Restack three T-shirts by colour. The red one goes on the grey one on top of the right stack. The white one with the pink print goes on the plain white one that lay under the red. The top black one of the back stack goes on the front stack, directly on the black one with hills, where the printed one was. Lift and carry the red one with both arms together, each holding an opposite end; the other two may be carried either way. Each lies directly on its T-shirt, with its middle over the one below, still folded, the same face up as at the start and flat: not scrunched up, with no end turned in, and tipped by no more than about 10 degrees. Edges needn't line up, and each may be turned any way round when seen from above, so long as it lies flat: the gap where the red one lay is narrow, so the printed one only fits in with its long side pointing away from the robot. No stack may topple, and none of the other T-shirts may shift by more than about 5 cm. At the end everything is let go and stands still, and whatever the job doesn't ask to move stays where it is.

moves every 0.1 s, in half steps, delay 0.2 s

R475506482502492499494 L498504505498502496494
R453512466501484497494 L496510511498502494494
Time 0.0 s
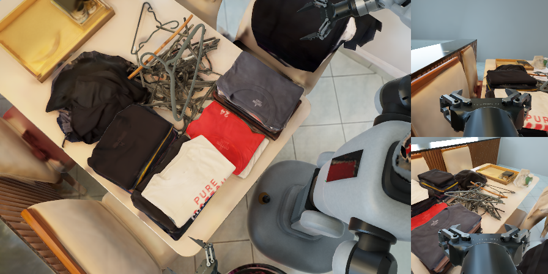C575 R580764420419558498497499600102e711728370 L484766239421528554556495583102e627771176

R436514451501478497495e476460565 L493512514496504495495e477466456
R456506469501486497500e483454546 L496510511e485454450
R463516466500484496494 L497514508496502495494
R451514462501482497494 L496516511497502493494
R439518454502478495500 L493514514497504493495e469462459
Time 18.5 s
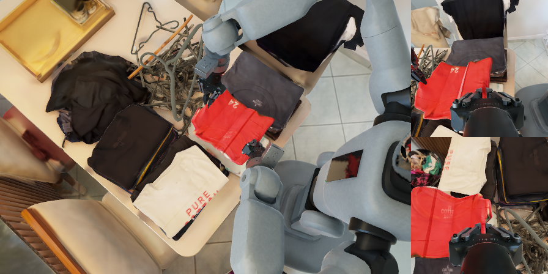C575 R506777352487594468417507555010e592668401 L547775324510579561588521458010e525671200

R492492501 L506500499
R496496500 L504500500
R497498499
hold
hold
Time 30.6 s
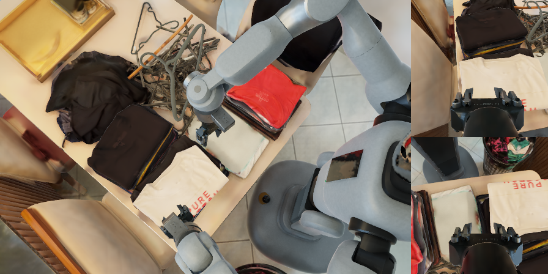C575 R510786322506598480427491432052e570670381 L477786266469587538571495570053e544665180

R491510469500496500500 L474510474500498500500
R492508475e486528502 L481508480
R494508481500498500500e487532510 L485508485499496498500e493484520
R497506482 L488506488e494480527
R494504487500498500500 L491506489
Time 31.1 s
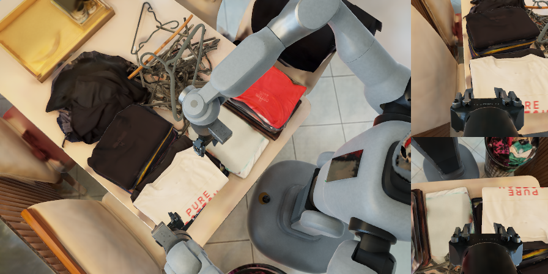C575 R508787315506598481430491429052e566675379 L471788261469588537570495572053e543664182

R495504489 L493506488
R497504488e493526509 L494506492
R498504490e493530514 L492506492e496490515
R497504488498500501500 L494506492e494488518
R495504493 L494504492
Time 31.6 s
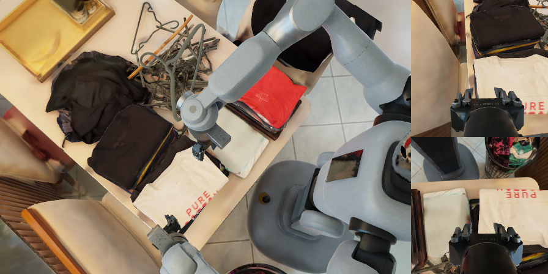C575 R508788312507598481431491428052e564679379 L469789259469588536569495572053e542662185

R497504497 L498502496
Re498512505
Re499512507
hold
hold
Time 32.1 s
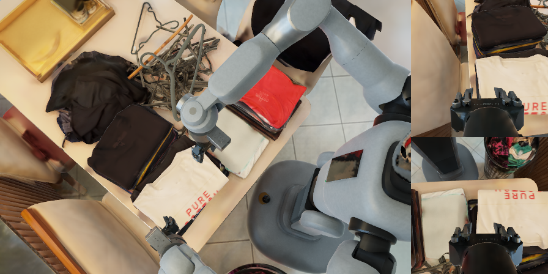C575 R507788311506598481431490428053e563681380 L468789258469588536569495572053e541661187

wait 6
R501518497 L495518504
R500538496500498500500 L489536511500498500500
R502550495 L487542514
R504550494e487546506 L484540518500498500500
R504550494500496500500e488552507 L483540516
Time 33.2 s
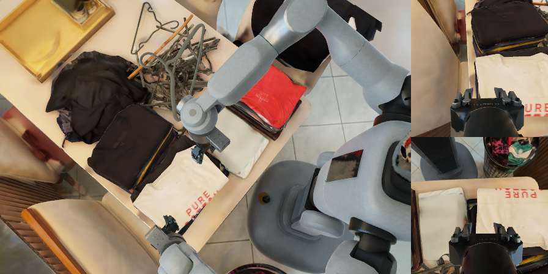C575 R507794311506598481431490428053e562685381 L467795260469588536569495572053e537663189

R504550489 L483540516501498502500
R501528493497498499460 L489522509501498502460
R501510497499500498460 L495506504500498500460
R505504502501500497460 L495500498498500501460
R507506501502498499477 L499502498498500501474
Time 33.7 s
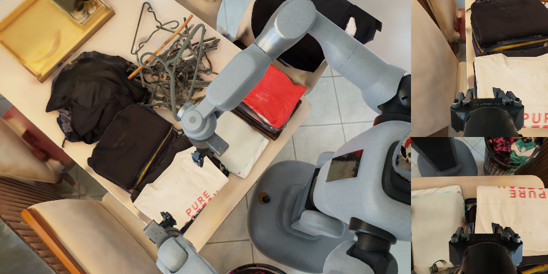C575 R506802309505598480432489427024e560692381 L464802263469588536568494574027e532668193

R502504495500498500489 L508504503500502500487
R501502493498500501492 L509502507502502499491
R499502494498500501492 L509502507501500497491
R499502494498500501492 L509502505501500497491
R495480489 L509480507
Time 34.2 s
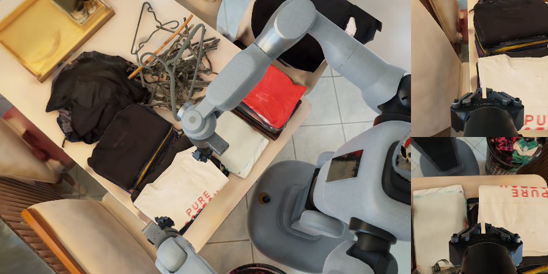C575 R507802311507598481432491427010e560692381 L463802262467588535567495574010e532667193

R491458484 L510458509
R486434482e501486497 L509438511e530478478
R480424485e503482497 L506434508e533474481
R482414488 L501420508
R485406496 L500412504
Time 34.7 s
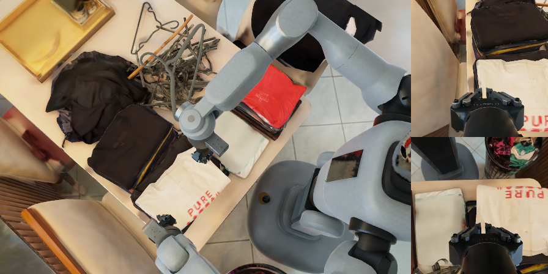C575 R506793307508598480433491427010e560690380 L466792264469588536567494574010e537663190

R487400499 L497408499
R488400503 L493408494
R491436504 L491442495e530462515
R491472504 L487478495e512474519
R496494506 L488498488
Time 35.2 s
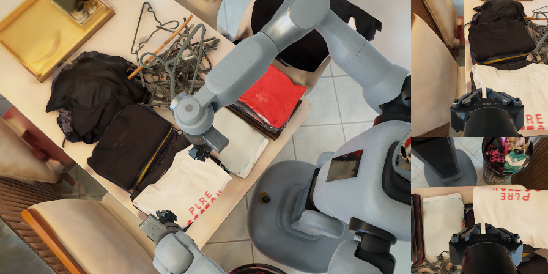C575 R505773306507598480432490427010e562683380 L467772266470588537568493573010e545655188

R498494505 L490496491
R498494505 L489496494
R498494505 L488496492
R498496505 L489496494
R499498503 L494496496
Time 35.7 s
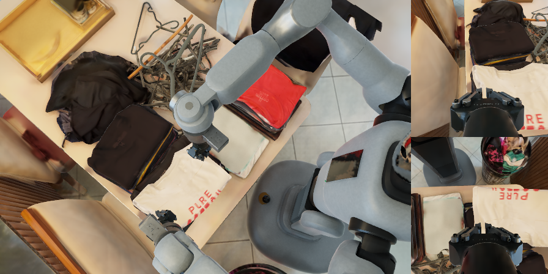C575 R505773306507598480432490427010e563682380 L467772265469588536568494573010e546653190

L497496499
L497498499
hold
hold
R525500507502514499492 L506502530499514503491
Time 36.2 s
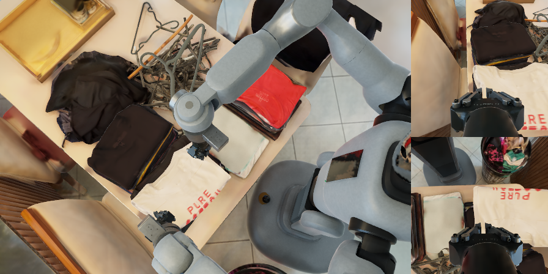C575 R504772307506598481432490427010e564681381 L466772265468588535567495574010e546653191

R551502513502530499492 L513502560497528503491
R543502510500522500492 L513502551498522501491e485482546
R546502511500520500492 L511500550498522501491e485480552
R555502511500530500492e541474535 L514502557499530503491
R546502511500522500492e534476524 L512502547501522502491
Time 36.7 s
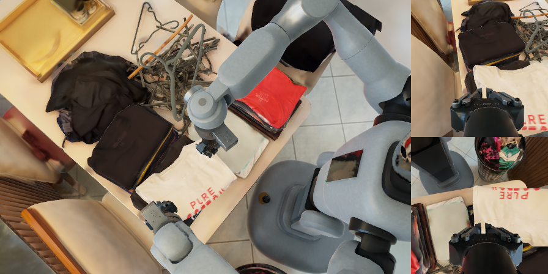C575 R512773309503598480420490441010e569678386 L468772274473588538579497561010e543651198

R541502509500520500492 L512500547498520501491e487492540
R544502507500528500492 L516498563499528503491e483490553
R540502507500522500492 L514498557499524503491
R542502506500520500492 L516502552499522503491
R546500506500528500492 L521498563499526503491
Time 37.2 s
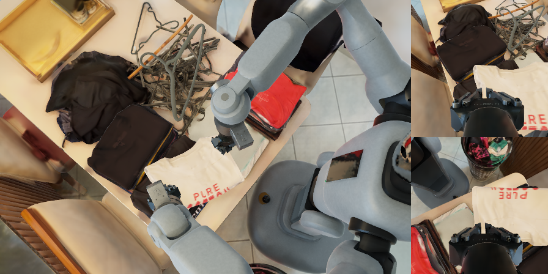C575 R523773311498598480409490460010e577675393 L472772288480588543591500543010e539649208

R541498504500522500492 L520498557501522502491
R536498502500520500492e528470503 L517498554501522502491
R538500501500526500492e530462500 L522500562499526503491
R534502507502522499492 L520496561502524504491
R535502507500522500492 L522496560502524504491
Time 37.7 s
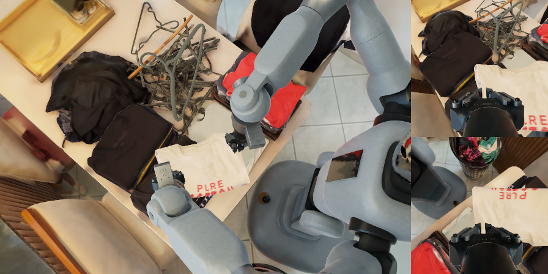C575 R531773313493598481402490483010e584671396 L477773301488589545598502522010e536650217

R537500504500528500492e538436482 L526498565501526502491
R535500505502524499492e536424467 L527496562501524502491
R528502510503520501492 L523496560502522504491e485512522
R532502508502524499492 L528496564502526504491e483516520
R532502508502522499492e534440462 L530496561503524501491
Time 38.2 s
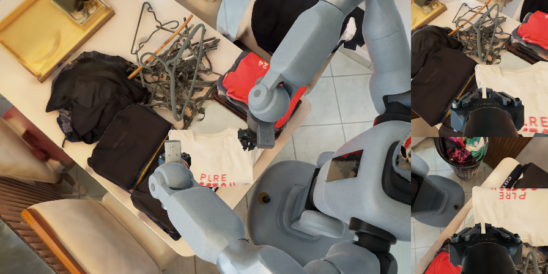C575 R538772314490598482401490503010e591660393 L482773314494588546600505503010e534651225

R525502509503522501492e530442459 L530494561503524501491
R527502508502526499492 L532496565502526504491
R525502507502522499492 L533496562502524504491e483520522
R525502507502522499492e525464467 L534496559503522501491e478524516
R525502507502526499492e528458458 L538496564504524500491
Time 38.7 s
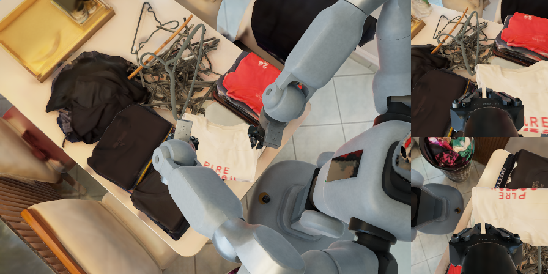C575 R544772315486598485404490526010e599649387 L490773329503588547598508481010e531653233

R521502508503522501492 L535494561503524503491
R518504507503522501492 L537494560503524503491
R520504507500526500492e524460450 L539494561503526503491e479530522
R518502507500522500492e529452435 L540496559503524501491e474536516
R514516513503522501492 L538510558504520498491
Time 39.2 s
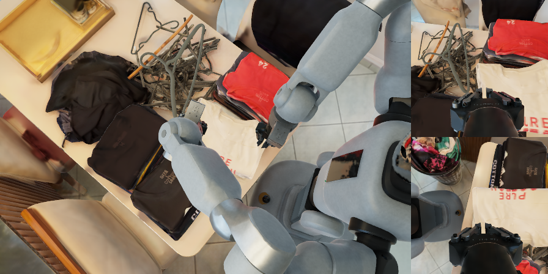C575 R550773317483598488414491550010e604641379 L500773344511588546590511458010e527658241

R513532510503522501492 L535526557503520501491
R513526505502512499492e491484458 L528520536503514501491e478536516
R511542500e465498465 L511534515e471546493
R502562499 L502552506
R509566496 L508560503
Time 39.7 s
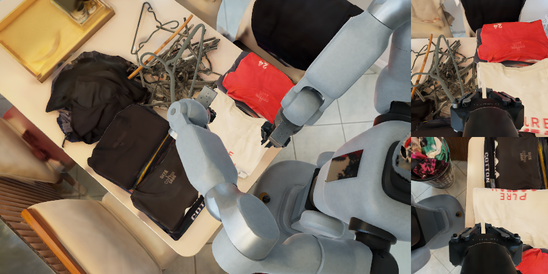C575 R551778319480598492422489561010e603637370 L505778353516588545584513447010e522667246

R512568497 L506558504
R507574497e419558528 L504566505e471562497
R511568495e424566541 L505560502e470564491
R511568491 L503556503
R508572492 L499558507
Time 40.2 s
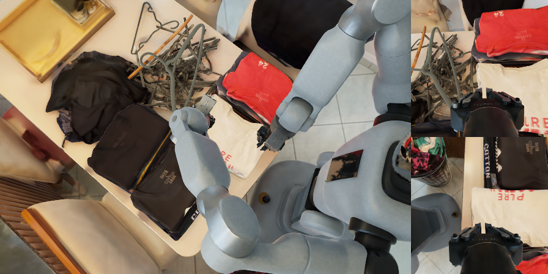C575 R551794319480598493422489561010e588645370 L507796353517588545583512446010e516679247

R509566496e438574533 L502558504
R509568496e442588547 L503560503e482560499
R507574491 L497564503e481568497
R509566492 L501558502
R510560493e462580529 L501550506
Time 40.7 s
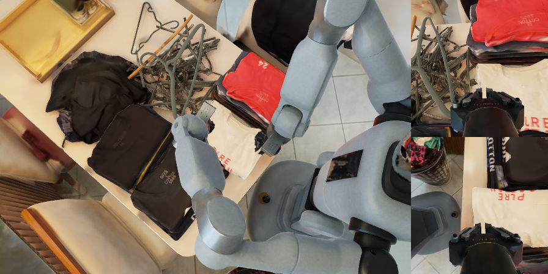C575 R551810319480598492421489561010e574662377 L506811353516588545583512446010e512691248

R511556495e469586539 L499548507
R515552489 L501550502e493550503
R509532492 L503530501e494540496
R509524492e489542515 L506524504
R511524491e491546519 L505522507
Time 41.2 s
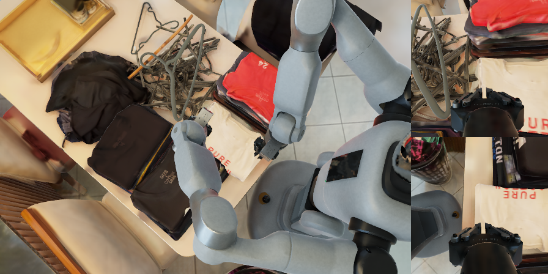C575 R553822318481598492421490561010e566677382 L504821354515587546584514447010e511701249

R511522489 L505524507
R509518490 L507520506
R507512491 L510516502
R509508490e498526512 L510512502
R508506488e499528513 L508510503e498520501
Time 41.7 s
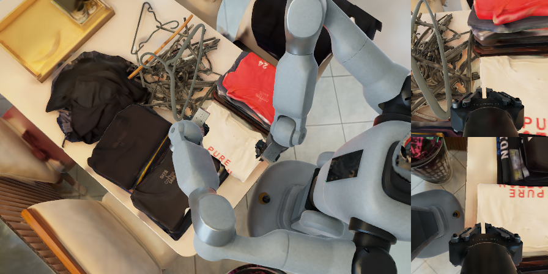C575 R555826317481598492422490561010e564684384 L501825356515587546584514447010e510705250

R512506486 L506510504e498520501
R512506486 L506508504
R515504485 L504506505
R514504483 L503504507
R513504486e498516505 L504502505
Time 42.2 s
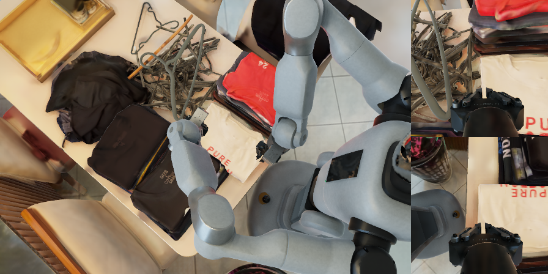C575 R555827317480598493422489561010e564687385 L501827357516588546584513447010e510708251

R512502486e499516507 L504500505
R512502486 L502498506
R512502486 L502498506
R510502487 L502498506
R509500490 L500496504
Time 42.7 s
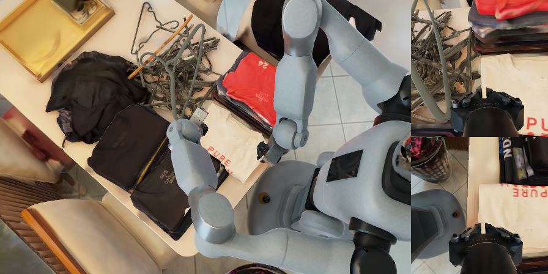C575 R556827316480598493422489561010e564688385 L501827357517588545584512446010e511709252

R508500492 L500496504
R508500492 L500496504
R508500492 L499496503
R508500492 L499496503
R508500492 L499496503
R508500494
R508500494
R508502494
R508502494
R507500495
R507500495
R507500495
R507500495499500498527 L496500502500500500526
R507500495499500498527 L496500502500500500526
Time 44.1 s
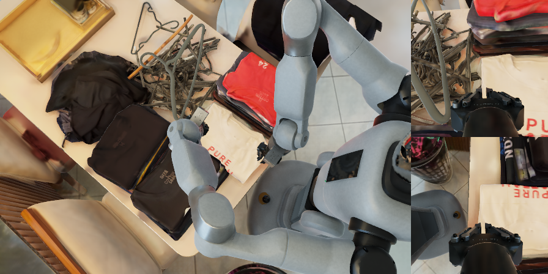C575 R556827316480598493422489561010e564689385 L502827357517587545584512446010e511709252

R506502498499500498522 L497502497498500501522
R498502505502500499506 L507508491497500499507
R496502506 L508508492
R496502506 L506506493
R497500503 L502506495
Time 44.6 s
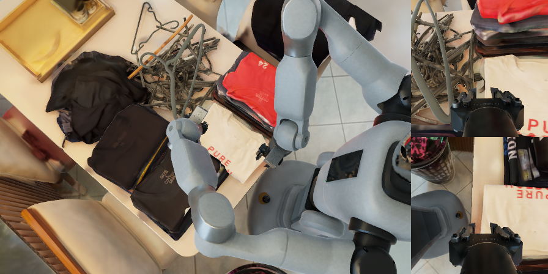C575 R558827314482598492421491561035e564689385 L501826358516587546584513447035e511708252

L502504495
R503454503 L496458491
R507406501 L491412484
R497382497496504506509 L483380490502496499510
R492388497494510507509 L490380491504490498510
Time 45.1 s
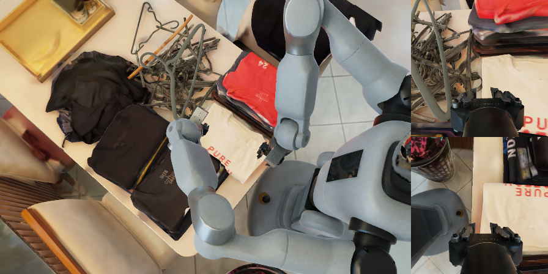C575 R559819315483598493421491561035e568682386 L500819355517588545584511447035e510704248

R484394503496514506517e577398506 L487386484503486497518e502452438
R471396508494514507513e585394496 L477388477503486497513e503456436
R458420518495516509509 L466416471507478495509
R455444526495518509500 L458442468507470495500
R470470517496514506500 L473474472502478495500
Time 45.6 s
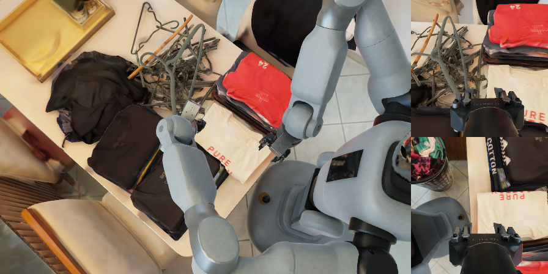C575 R555795316479597491430491571055e584662389 L494792350513586550591510460054e511692235

R465478519495514504500e530462485 L469478474505480496500
R458480524495516504500e531458480 L455480465506476493500e507484460
R452478531499516507500 L450484460504476494500e509480466
R455482528496514506500 L448484466503476497500
R452480529493516505500 L445486458505472496500
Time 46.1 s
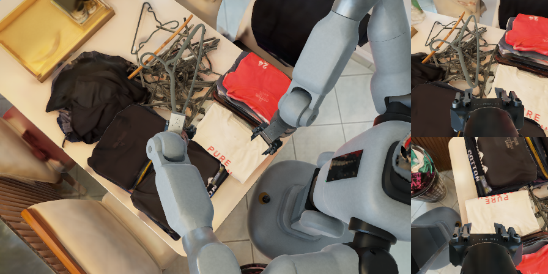C575 R547790322474596490440492579055e593654389 L484788341507584554598504481055e512689223

R455482528495516504500e521478489 L450488460505474496500
R455482526495516504500e515472480 L453486461505476496500e510484472
R450482530498516505500 L451482462504474494500e511478476
R453484527496516506500 L448486459503476497500
R452486525494516507500 L447490457503474497500
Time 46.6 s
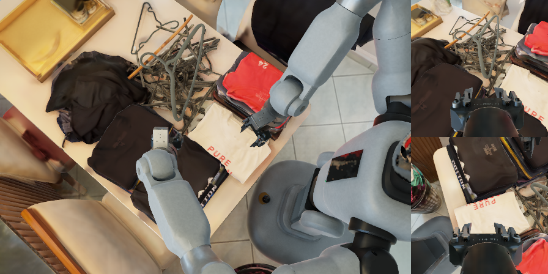C575 R537787328471595490451494587055e597652389 L472785331498582558600499504055e514688215

R450486526493518505500e504492494 L444490455504472494500
R455488522495516504500e499488487 L449490461505476496500e509482485
R443488524496518506500 L448492466505476496500e509478492
R433490527492524508500 L448496459503474497500
R446494521494520507500 L458498468501480497500
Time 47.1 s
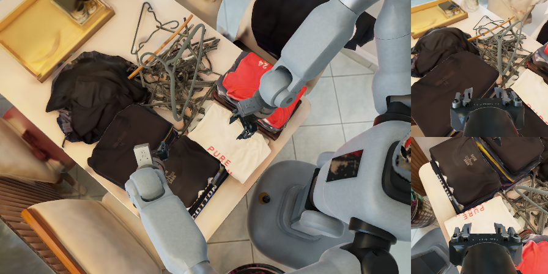C575 R526784333466593490464497593055e597652389 L461783321490580559596493526055e516686209

R449500518493520505500 L465498474501482497500
R438500518492526506500 L466498476503480497500e504484500
R438500518493524505500 L467500475503482497500e506478504
R438502513493524505500 L464500472502484499500
R431504512492526506500 L463500475504482498500
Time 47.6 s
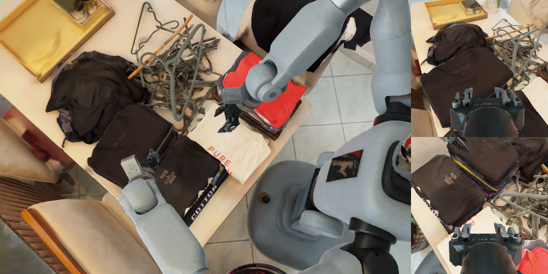C575 R511784339459591492484501599055e593655390 L452784313483580558590489542055e517685207

R437504510492522506500e473544523 L465502474501482497500
R435506511492524508500e474552531 L467506473501482497500e502488506
R430506510490528507500 L465504474503480497500e503486507
R438506507492524506500 L464504472502482499500
R435504511492524506500e474554520 L465502474502482499500
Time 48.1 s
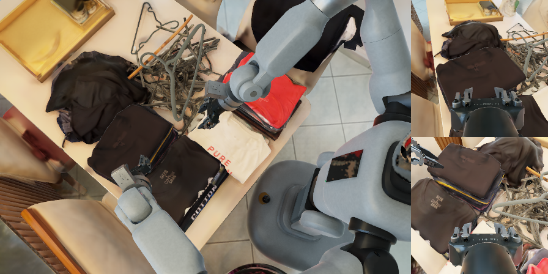C575 R495785342453588496507508599055e586664393 L445785307477579556582484555055e517683206

R430506510490526507500e473570529 L463504470503480497500
R437506510490524507500 L467504473503482497500e501494506
R437506510490524507500 L465504474503482497500e499490509
R433506511492526506500e472564512 L465502474501482497500
R436506512493524505500e475574517 L465502474501484497500
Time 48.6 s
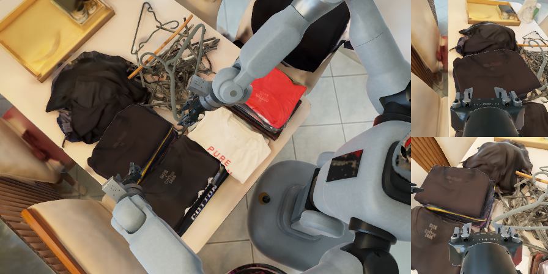C575 R480786345448586500527516595055e579675395 L438787301471579554572480567055e518683206

R446504506492516506500 L469502474502490499500
R455502506495508504500 L467502475500492500500
R465502504498506501500e488544507 L471500478e499492513
R472502501e493554514 L478498483e498488516
R478502501496504502500 L479496487501498502500
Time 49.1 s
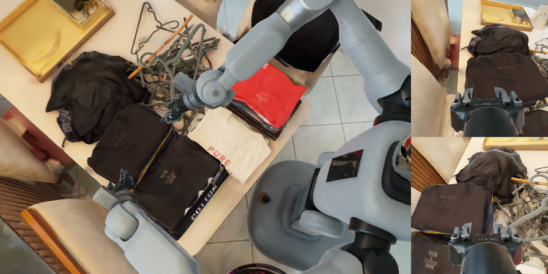C575 R467787347446584505538519591055e574686396 L431788295468579552565478573055e517684206

R481500506 L481494491
R485500506e500538511 L486496493
R487500501498502501500e500548515 L488498492e499490513
R491504499 L490500491500498500500e500486515
R488500503 L489496494
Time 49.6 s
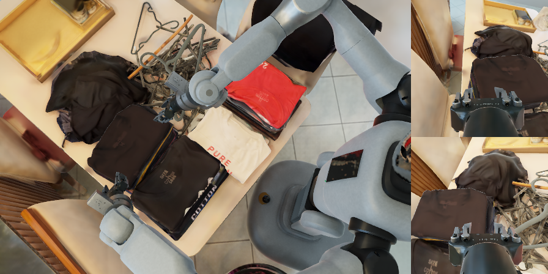C575 R463788348446584505540520590055e572695398 L428788292468579552564478573055e517683208

R488500503 L487494495
R491500499e501538506 L489494496
R495500498e502538510 L495498498
Le501492508
Le501492508
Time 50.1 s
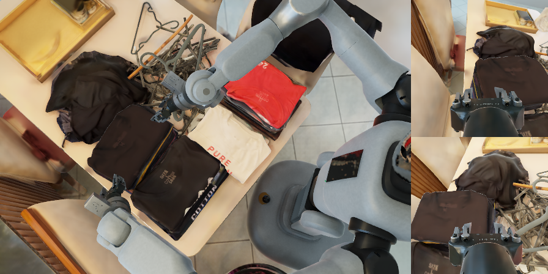C575 R461788348446584505540521589055e572700399 L427788291467579552564478574055e517681210

L496494502
L494494502
L496494502
L498498501
hold
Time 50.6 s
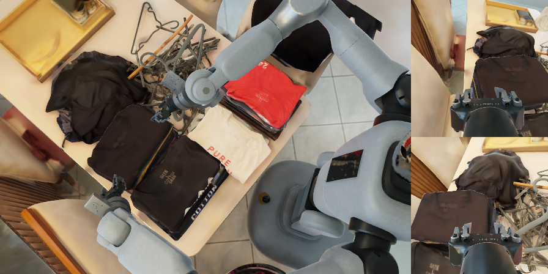C575 R461788348446584504540521589055e572702399 L427788291467579552564478574055e517681211

hold
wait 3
R488514503 L493512509500496500500
R476528504 L488526518
R470538502500498500500 L485536522
R472540501e484534487 L480532519500496500500
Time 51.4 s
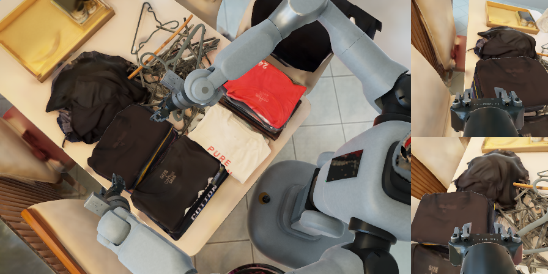C575 R458790349445584505540522589055e571704399 L426790293466579551563478575055e516682213

R472538506500496500500e486532487 L479530522
R470538502 L482530523500496500500
R481522502500498500460 L488518512500496500460
R495510498499498498460 L493504503501498502460
R501502497500500500460 L492498497499500503460
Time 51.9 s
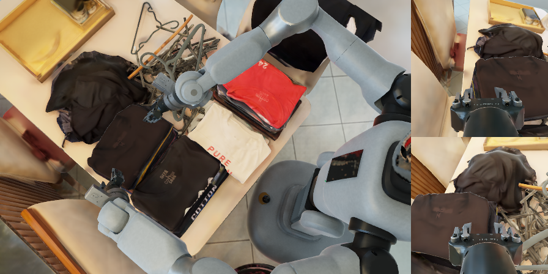C575 R452798350445584503538522590045e568709396 L423798298466579551561478576047e513688219

R501502502500500500475 L496502495498500501473e501494506
R500502496500500500487 L498502494500498500486
R502504495500498500492 L498500496500500500490
R502502495500500500492 L498500496500500500490
R500502496500500500492 L498500496500500500490
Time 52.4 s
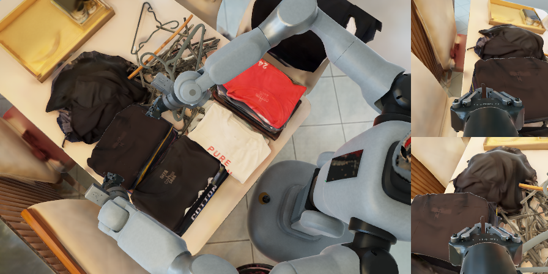C575 R452798351445584503538522590010e568709395 L422798298465579551561478576011e513687220

R497478488 L502476504
R493454483 L505454511
R487426480 L507432517
R482410479 L514426522
R484396483 L513414520
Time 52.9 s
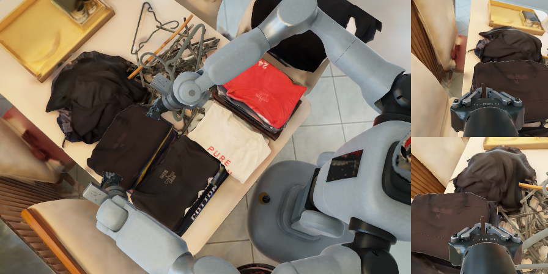C575 R452793349447585503539521590010e567707395 L422790299465579550560479577011e514683219

R488390492e504476500 L508406514
R487422499e503492503 L501438508
R490462502 L501478506e508482508
R495490509 L505504502e502492510
R495492509 L504500505
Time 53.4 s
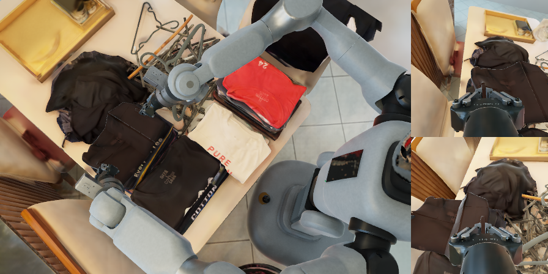C575 R450776345446584502537522590010e567702394 L423775301465579551560478577010e518675218

R495490509 L504498505
R495490509 L504500505
R497492508 L504500505
R497494508 L501500502
R498494505
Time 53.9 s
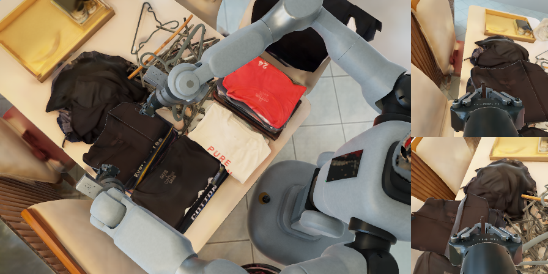C575 R450776346446584502538522590010e567702394 L424775301465579551561478576010e518674219

R497494503
R497496503
hold
hold
hold
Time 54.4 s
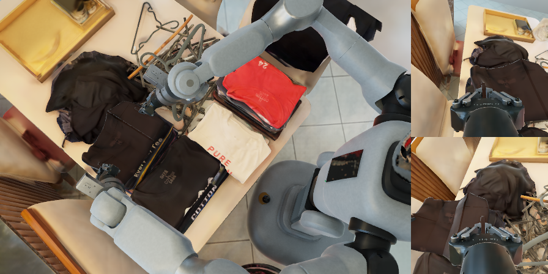C575 R450776346445584503538522590010e568702395 L424775302465579551561478576010e518674218

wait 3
R525502483 L524504485
R550506465500502500492 L546506470500502500491
R563510453 L558510462
R564510451499500498492e510526513 L561514465499504498491
R565508453499502498492e508530514 L562510467499506498491e527474460
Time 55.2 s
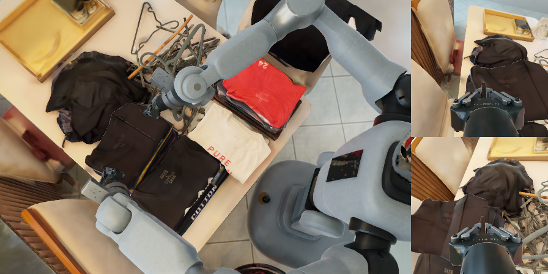C575 R455776343445583504540522589010e569703396 L428775298465578551561478576010e520672214

R563516449 L559510466e526476465
R566518450499500498492 L560510468500504500491
R568516451499502498492 L561512465500504500491
R567518449 L561512465499504498491
R566518452498500496492 L559510466499504498491
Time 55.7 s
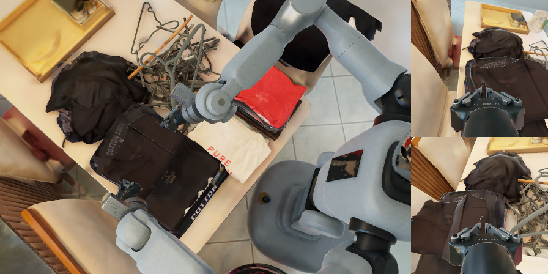C575 R469776334445583506542522588010e571705399 L442777289466579552564479574010e527667203

R569518453498502496492 L559508466500504500491
R566516452 L557510467502504499491
R566520450501500497492 L561514470501504497491
R567524449 L560514468500504500491
R566526450501500497492 L556514469500504500491
